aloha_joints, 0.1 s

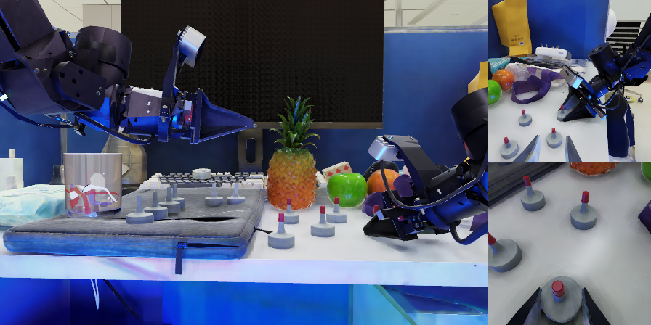R joints 4 116 45 40 -28 -15, 454 -201 10, 72 49 -49, 55 -83 -1, 32. L joints -21 119 67 40 58 10, 421 -14 151, 18 -98 -9, -98 -19 2, 22. Camera -25 -14 116, 100 -1 -3, -1 -100 0
[-0.373, 2.073, 1.175, 0.706, 1.013, 0.173, 0.25, 0.062, 2.018, 0.777, 0.703, -0.486, -0.265, 0.36]

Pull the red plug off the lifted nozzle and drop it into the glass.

[-0.373, 2.073, 1.175, 0.706, 1.013, 0.173, 0.25, 0.060, 1.884, 0.796, 0.512, -0.509, -0.304, 0.00]
